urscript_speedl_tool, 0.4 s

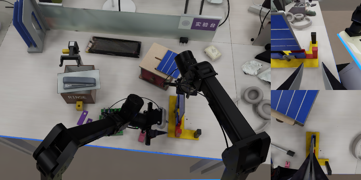R 186 803 395, 3 97 25, 99 0 -11, 5. L 113 871 266, 89 45 -8, -9 0 -100, 42. Camera 953, -1 90 44, 100 1 0

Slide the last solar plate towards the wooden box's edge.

speedl(in_tool([-0.001, 0.000, 0.002, 0.00, 0.00, 0.00]), a=5) # right
rq_move(255) # right
speedl(in_tool([0.001, 0.001, 0.001, 0.00, 0.00, 0.00]), a=5) # left
rq_move(133) # left
